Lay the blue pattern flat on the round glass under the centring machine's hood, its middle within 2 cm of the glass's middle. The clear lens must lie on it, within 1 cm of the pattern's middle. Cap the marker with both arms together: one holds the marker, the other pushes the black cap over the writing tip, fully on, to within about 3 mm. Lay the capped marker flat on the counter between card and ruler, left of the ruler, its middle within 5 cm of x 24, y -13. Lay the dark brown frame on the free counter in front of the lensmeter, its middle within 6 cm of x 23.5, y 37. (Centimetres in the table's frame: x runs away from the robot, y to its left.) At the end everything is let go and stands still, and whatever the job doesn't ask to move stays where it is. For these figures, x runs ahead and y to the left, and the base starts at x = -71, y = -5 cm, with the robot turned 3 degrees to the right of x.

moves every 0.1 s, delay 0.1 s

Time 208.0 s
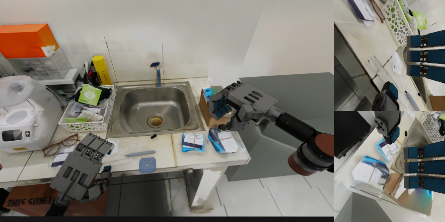C546 R547611346481598501511503401022e657600282 L440643325493576564493436576035e357614280 E500546

hold
hold
hold
hold
L500493494500500500479
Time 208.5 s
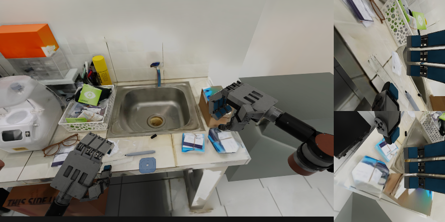C546 R547611346481598501511503401022e657600282 L440643325494576564493435576036e357613281 E500546

L501486488500500500478
L501492492
L501499498
hold
